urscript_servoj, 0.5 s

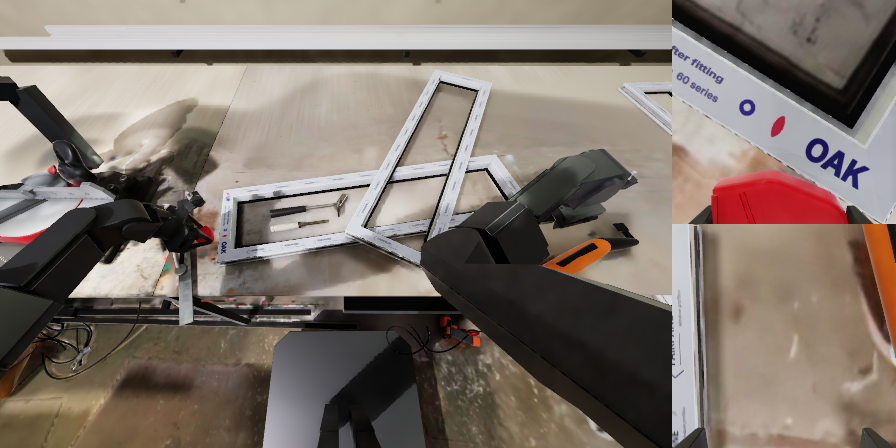R joints -39 -4 -57 -80 38 -26 80, 505 -496 162, 6 -33 -94, -99 -16 0, 59. L joints 12 -50 -20 75 39 -46 -47, 492 383 91, 26 -30 -92, -75 -66 0, 50. Torso joints 20. Base. Camera 217 27 626, 50 0 -87, 0 -100 0
servoj([-0.6797, -0.0708, -0.9895, -1.3959, 0.6719, -0.4465, 1.4037]) # right
rq_move(104) # right
servoj([0.2027, -0.8780, -0.3513, 1.3101, 0.6765, -0.8070, -0.8215]) # left
rq_move(129) # left
set_torso([0.020])
set_base([0.000, 0.000, 0.0000])

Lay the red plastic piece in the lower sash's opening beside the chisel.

rq_move(102) # right
servoj([0.4229, -0.7644, -0.4794, 1.1663, 0.5579, -1.0097, -0.8036]) # left
rq_move(237) # left
set_base([0.000, 0.000, -0.0001])
